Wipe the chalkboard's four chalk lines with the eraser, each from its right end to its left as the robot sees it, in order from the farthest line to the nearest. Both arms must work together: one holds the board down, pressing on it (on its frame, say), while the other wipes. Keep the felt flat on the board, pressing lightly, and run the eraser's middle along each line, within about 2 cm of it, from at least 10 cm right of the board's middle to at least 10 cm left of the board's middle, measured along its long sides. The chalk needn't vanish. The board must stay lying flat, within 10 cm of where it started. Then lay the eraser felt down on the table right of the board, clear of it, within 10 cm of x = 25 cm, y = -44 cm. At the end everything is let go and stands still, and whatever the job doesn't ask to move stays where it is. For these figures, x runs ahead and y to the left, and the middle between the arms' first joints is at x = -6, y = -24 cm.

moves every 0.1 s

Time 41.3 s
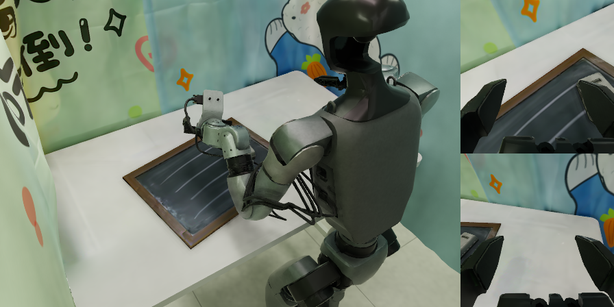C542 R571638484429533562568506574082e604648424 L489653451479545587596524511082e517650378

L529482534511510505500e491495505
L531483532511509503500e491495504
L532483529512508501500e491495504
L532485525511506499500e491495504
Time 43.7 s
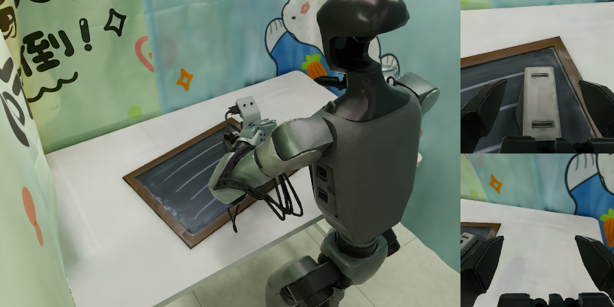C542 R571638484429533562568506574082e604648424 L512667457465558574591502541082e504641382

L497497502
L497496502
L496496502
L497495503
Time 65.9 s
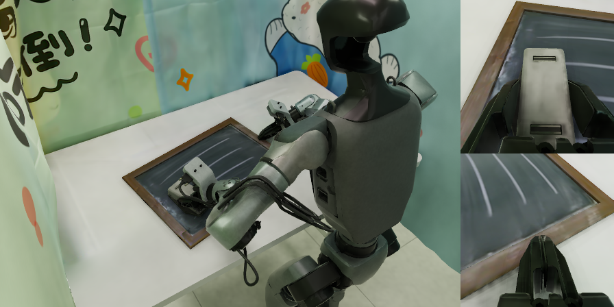C542 R527681463418555482477498597000e593642436 L477679408435557550561500579052e505625345

R508510501498502496500 L492504488
R508510501497502496500 L492493491499499500490
R508509501498502496500 L494483496500499501490
R507509501497502495500 L498484500
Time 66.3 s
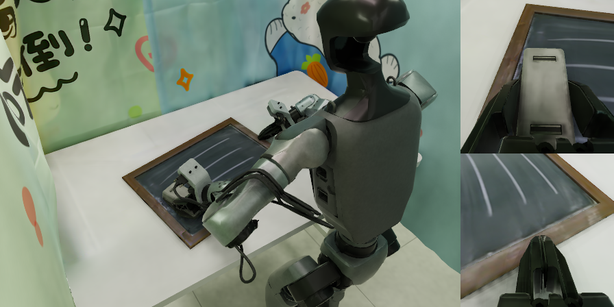C542 R527681463418555482477498597000e593642436 L474676405434557549561502579052e504622344

R507509501497502495500 L499490503
R508510501497502495500 L500497501
R508509501498502496500
R507509501498502496500
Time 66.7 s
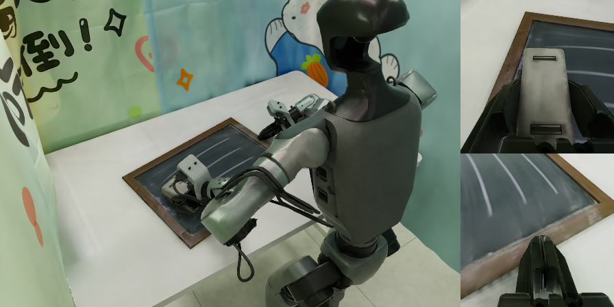C542 R527681463419555482477498597000e593642436 L474675406434556549560501580052e503620344

R507509501498502496500
R508510501498502496500
R507509501498502496500
R507509501498502496500 L507499504
R508509501497502496500 L513496509500501500490
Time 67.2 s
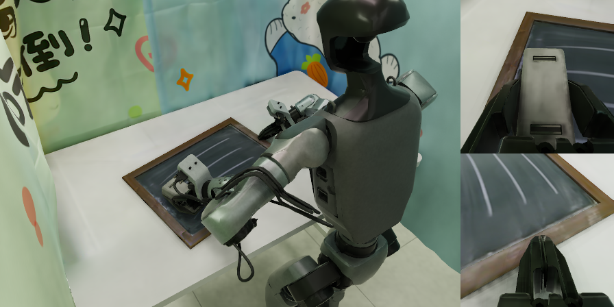C542 R527681463418555482477498597000e593642436 L475674406433557549559501580052e503621344

R508509501497502496500 L524496516499503499490
R507509501498502496500 L530495521499505500490
R507509501498503496500 L534497523499505500490
R507509501498503496500 L535499522499505501490
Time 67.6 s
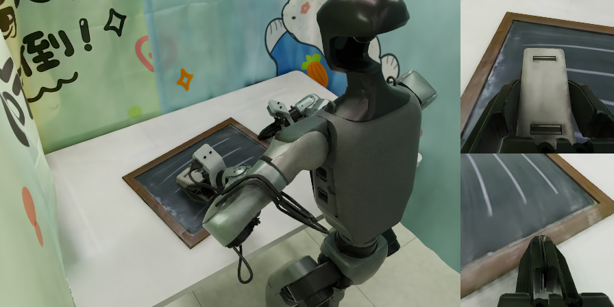C542 R527681463418555482477498597000e593642436 L483672413435557551562500579052e503626347

R508509501497502495500 L536500521499505501490
R508510501497502495500 L535500521498505501490
R508510501497502495500 L535500521498505501490
R507509501498502496500 L535501522499505501490
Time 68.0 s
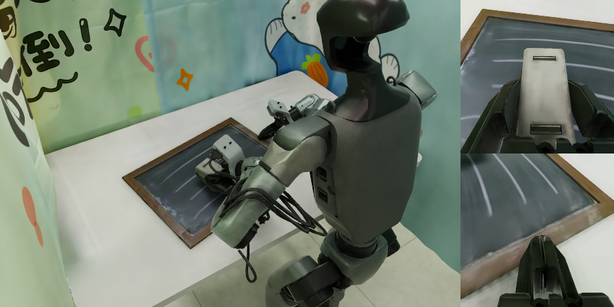C542 R527681463419555482477498597000e593642436 L496672422438557553565500576052e507637353

R507509501498502496500 L535501521499506501490
R507509501498502496500 L535501522499506501490
R507509501498502496500 L534502521498505502490
R507509501498502496500 L534502522498505502490
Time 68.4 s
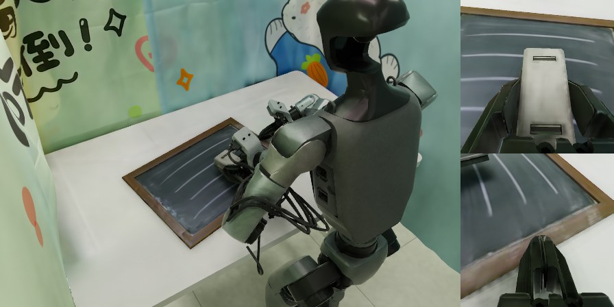C542 R527681463419555482477498597000e593642436 L508672430440557556568500573052e512645362

R507509501498502496500 L534502521498505502490e527522523
R508509501498502496500 L534502521499505502490e531520521
R507509501498502496500 L533503522499505502490
R507509501497502496500 L530504523499505503490
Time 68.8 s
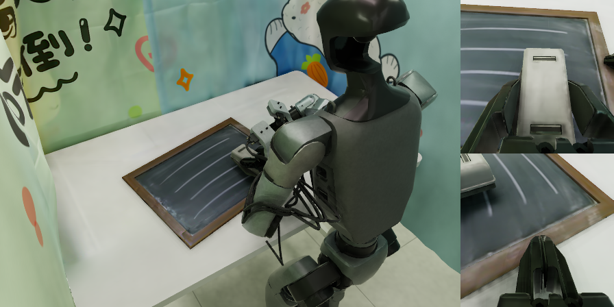C542 R527681463419555482477498597000e593642436 L519673437443558558571501570052e521652369

R508510501497502496500 L528506520500505502490
R508509501498502496500 L525507516500504502490e528507510
R507509501498503496500 L516508510501503501490e525505501
R507509501497503495500 L508508507
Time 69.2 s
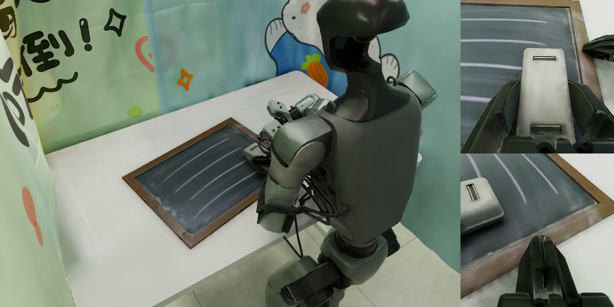C542 R527681463418555482477498597000e592642436 L526677441444558559573502568052e529654373

R508509501497503495500 L503509503501502502490
R508510501497502496500 L508511501500502499490
R508510501498502496500 L505506497
R508510501498502496500 L501505493499503499490e506500488
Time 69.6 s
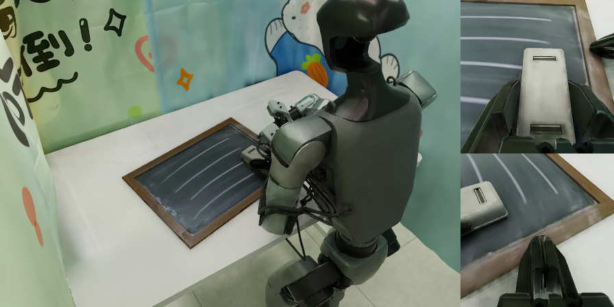C542 R527681463419555482477498597000e592642436 L525679442443557559572501569052e530654372

R507509501498503496500 L495503486499503499490e501498480
R508510501497503496500 L487503479498502501490
R508510501497503495500 L480503475498502501490
R508510501497502495500 L480502475
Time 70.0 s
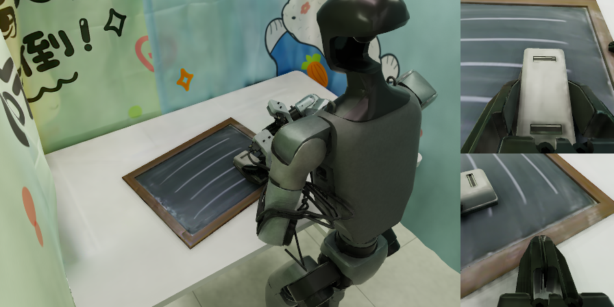C542 R527681463418555482477498597000e593642436 L518679435443556561574501568052e526652362

R508509501497502496500 L479503474
R508510501498502496500 L479503474
R507509501498502496500 L478503474
R507509501498503496500 L478503475
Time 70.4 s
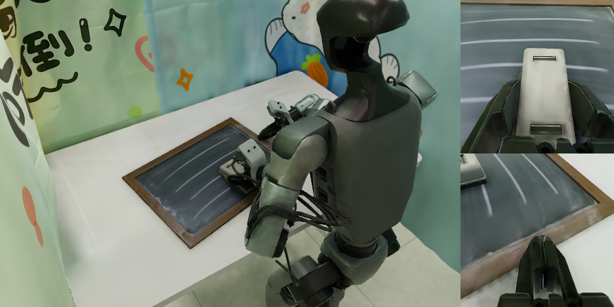C542 R527681463418555482477498597000e592642436 L510679427444556561574501567052e521646353

R508509501497503496500 L478503475
R508510501497503495500 L478503475
R508510501497502495500 L477503474
R508510501497502495500 L476503474
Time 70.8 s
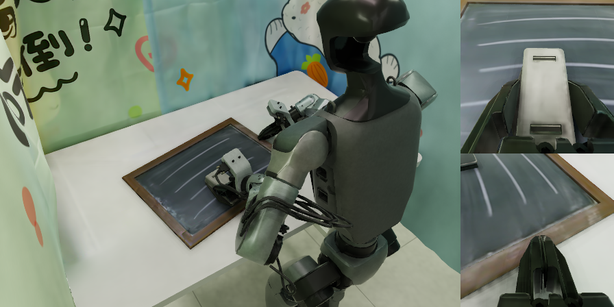C542 R527681463419555482477498597000e592642436 L499679417444557561575502567052e516637344

R508510501498502496500 L476503474
R507509502498503496500 L475503474
R507509502498503496500 L474503475
R508510502498503496500 L474504475
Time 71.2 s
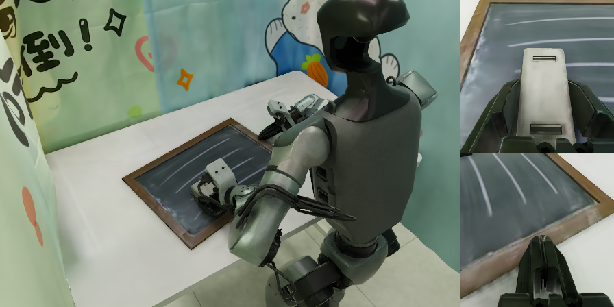C542 R527681463419555481476498597000e592642436 L490679408445557561575501566052e514628338

R508510502498503496500 L482503482
R508510502498503496500 L484503483
R508510502498503496500 L486504484
R508510502498503496500 L488504486
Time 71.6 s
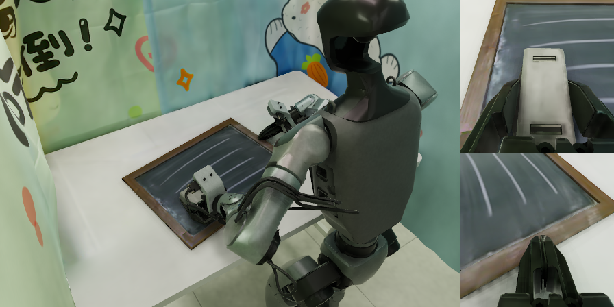C542 R527681463419555481476498597000e592642436 L484679403445557561575501566052e513623336

R508510502498503496500 L490504488
R508510502498503495500 L492504488
R508509502498503495500 L493493491
R508510502498503495500 L494482496500499500490
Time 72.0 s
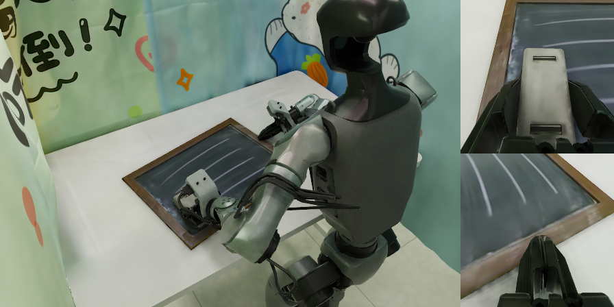C542 R527681463419555481477499597000e592642436 L481678399445558560575502566052e512620336

R508510502498503496500 L498484501
R508510502498502496500 L499491503
R508509502498502496500 L499498501
R507509502498503496500
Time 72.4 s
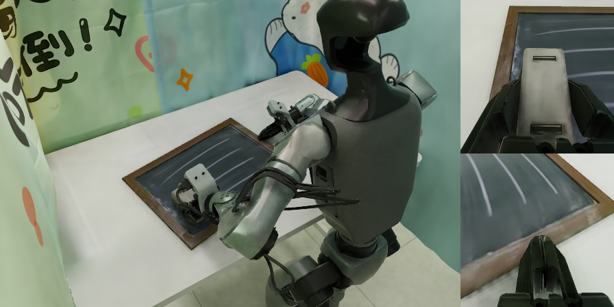C542 R527681463419555481476498597000e593642436 L481675400445557561575501567052e512617335

R507509502498503496500
R508510502497503496500
R508510502497503496500
R507509501497503496500
R507509501497503495500
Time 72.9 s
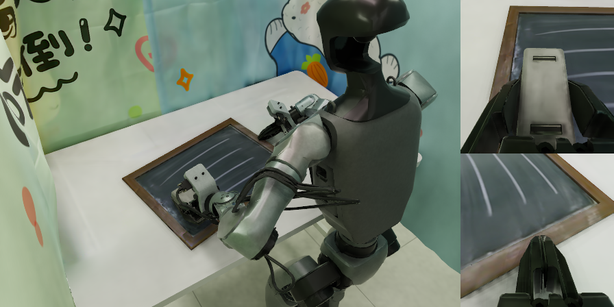C542 R527681463419555481476498597000e593642436 L481675400445557561574501567052e512617335

R508510502497503495500
R508510501498503496500
R508510502498503496500
R509505502498503496500 L505498504500502500490
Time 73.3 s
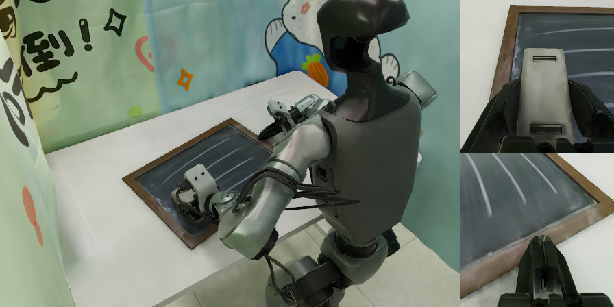C542 R527681463419555482477498597000e593642436 L481675400444557561574501567052e511617335

R510501502498502496500 L510496510500504500490
R512494503498503496500 L519493517500507500490
R513487504498503497500 L524493522499510500490
R515481507499505499500 L528492526499512501490
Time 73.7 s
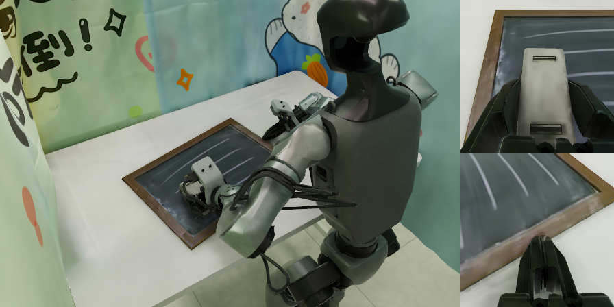C542 R531681463421559482480503598000e596644434 L486672406449557565579500562052e510618337

R516475511500507502500 L530493528499513501490
R520473515501511503540 L532495528499513501490
R524472517501514504540 L533497527498514500490
R527472517501516505540 L534499527498514500490
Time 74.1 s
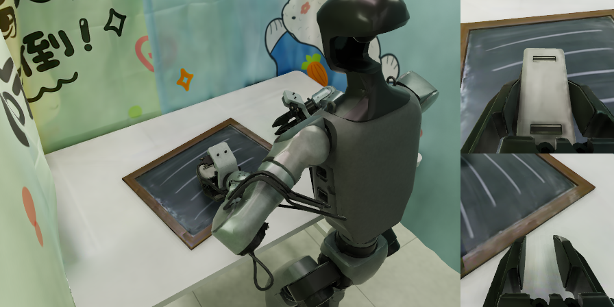C542 R539674466419558492492502600036e602645431 L496670416459556572587500550052e507622341

R528471519501517506540 L534501526498514500490
R529472520501517506539 L534501525498513500490
R531473521502518505524 L534502524498513500490
R532475521502518505508 L534502525498514501490
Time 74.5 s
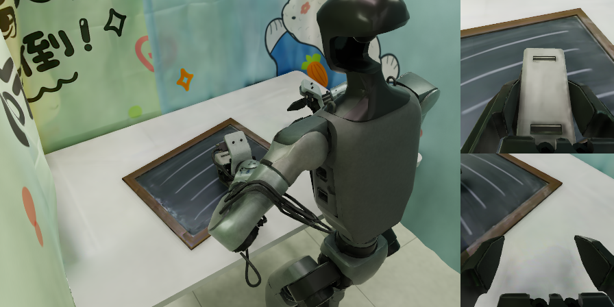C542 R550668472417555509512502599080e608646427 L507669427470556577593499537052e505630347

R533476520502518505500 L534502525498514501490
R534476520502518505500 L534503524497514501490
R534477520502518504500 L533503524498513501490
R535477520502519504500 L532504524498513500490
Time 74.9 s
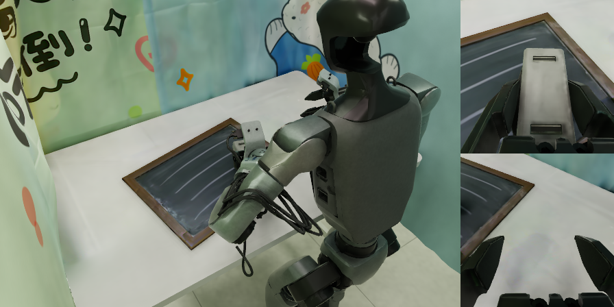C542 R559662477418552524530502596081e612646424 L517669436480555581597500524052e505637356

R536478520503519504500 L532505523497513501490e498514533
R536479519503519504500 L531504523497513501490
R535479518503519504500 L532504524498513501490
R536480517502519504500 L532505524498513500490
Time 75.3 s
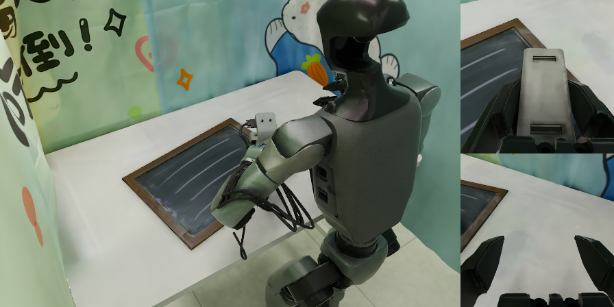C542 R572655484424548545552501585081e614646422 L529669446493556583600500508052e506642369

R537480517502519504500 L531505525498513501490
R534482516502517503500 L530504525498513501490
R532483515502516503500 L530504525498513501490
R526486512502513502500 L530503526499513501490
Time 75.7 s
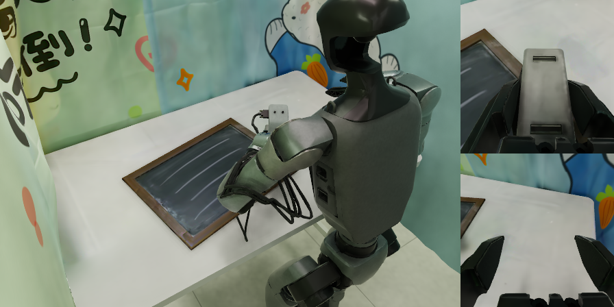C542 R583650489433545559567503574081e614646422 L539670455505557582600500494052e509645381

R522487511503511502500 L530503526499513501490
R514490507503507501500 L529504527500513502490
R508493504502504500500 L527504527500513503490
R504495502 L527504528501512503490
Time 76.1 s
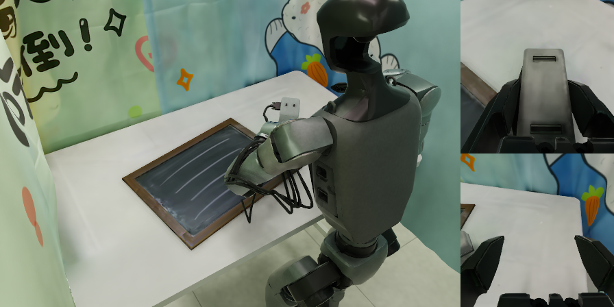C542 R587648490437543564572503569081e614646422 L550672464518558580598499479052e512644392

R503496502 L527504528501512502490
R503496502 L526506527501511502490
R503496502 L520506524501510502490
R502497502 L512505517501507502490
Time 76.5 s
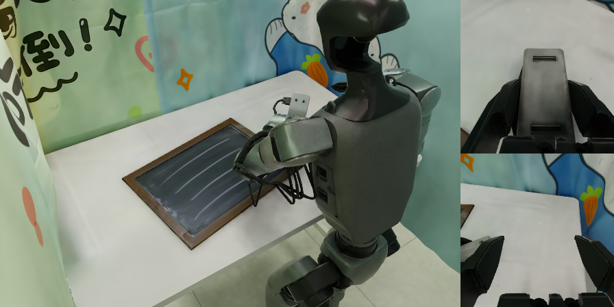C542 R587648491437543565573502569081e614646422 L559675472527559576594499467052e518643401

R501498501 L509504515502505502490
L510502514503505502490
L510501514503505502490
L508500512503504502490
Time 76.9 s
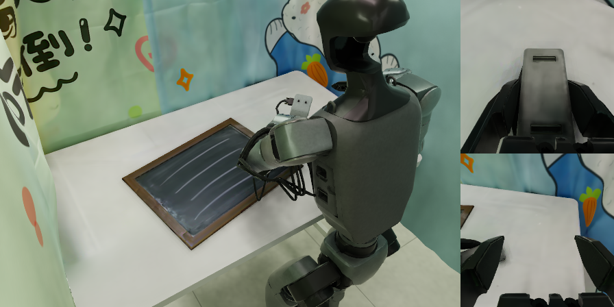C542 R587647491437543565573502569081e614646422 L562679475531559575593499463052e520642404

L508498510503504501490
L506497510503504501490
L505498508503503501490
L504501505502502502490
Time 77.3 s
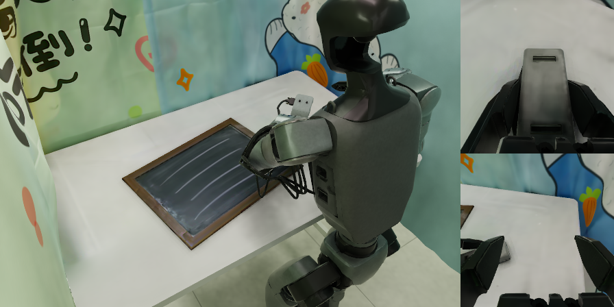C542 R587647491437543565573502569081e614646422 L563680477533558575592499461052e522641405

L502502503502502502490
L501502502501502502490
hold
hold
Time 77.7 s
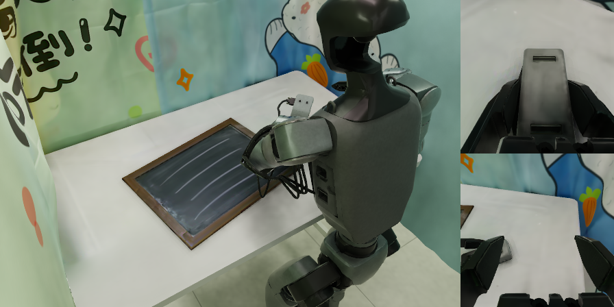C542 R587647491437543565573502569081e614646422 L564680478533556576592499461052e523641405

hold
hold
L501501499500501503531
L501501500500501503531
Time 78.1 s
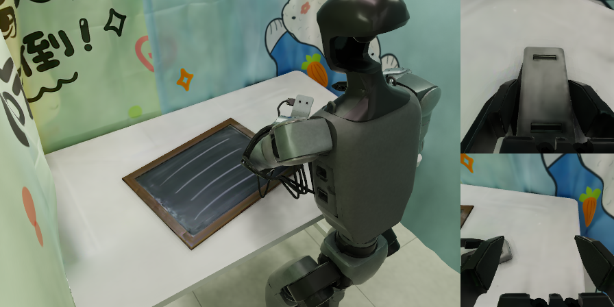C542 R587647491437543565573502569081e614646422 L564681477533557575592499460065e523641405

L501499500500501502526
L501496503501501501507
L501495503
L501496502
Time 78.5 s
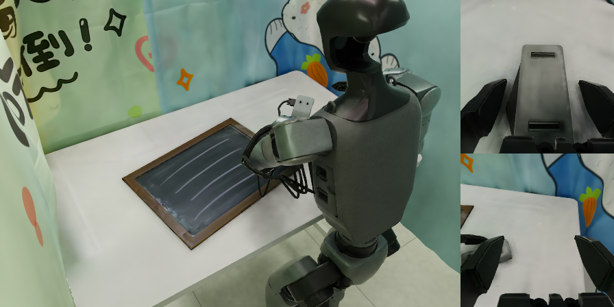C542 R587647491437543565573502569081e614646422 L564681478533558575592500460081e523641406

L501498501
L501489501
L501479500
L498470496
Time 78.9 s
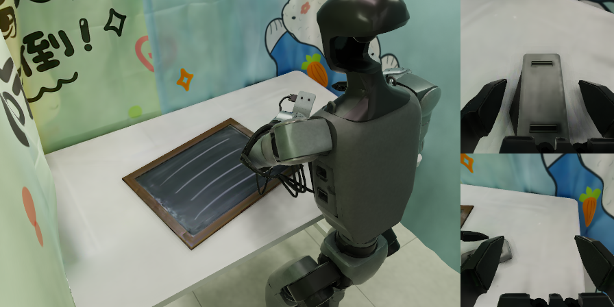C542 R587647491437543565573502569081e614646422 L564676478532557575591502459081e522640406

L496467491
L495466485
L495468480
L497479485
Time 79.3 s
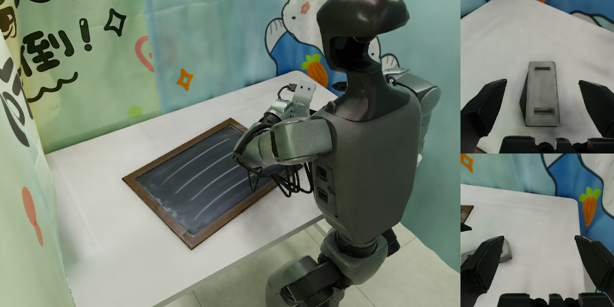C542 R587647491437543565573502569081e614646422 L561665474532557575591502459081e517639405

L500490492
L501498497
hold
hold
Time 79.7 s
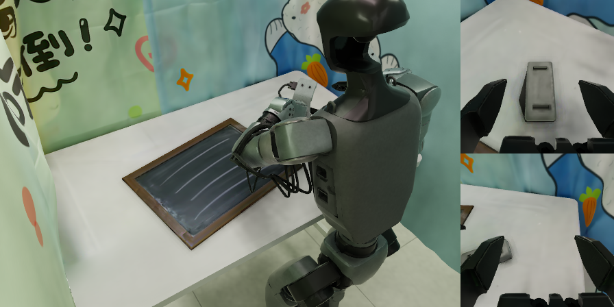C542 R587647491437543565573502569081e614646422 L562664472533557575591502459081e516638405

hold
hold
hold
hold
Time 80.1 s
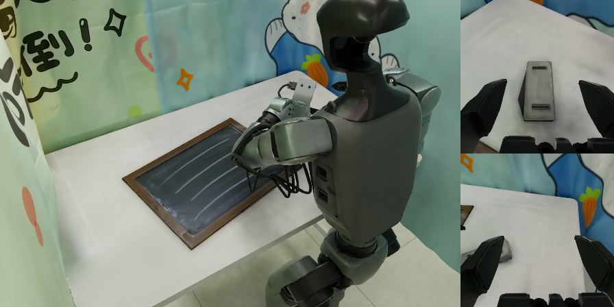C542 R587647491437543565573502569081e614646422 L562664472533558575591501459081e516638405

hold
hold
hold
hold
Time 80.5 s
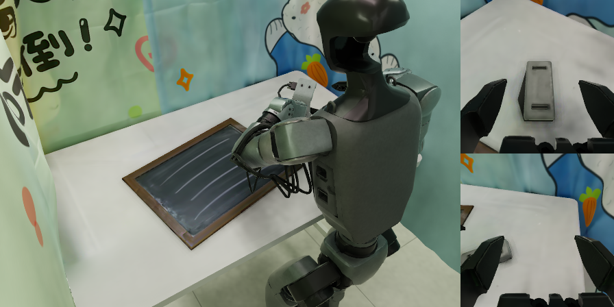C542 R587647491437543565573502569081e614646422 L562664472533558575591501459081e516638405

hold
hold
hold
hold
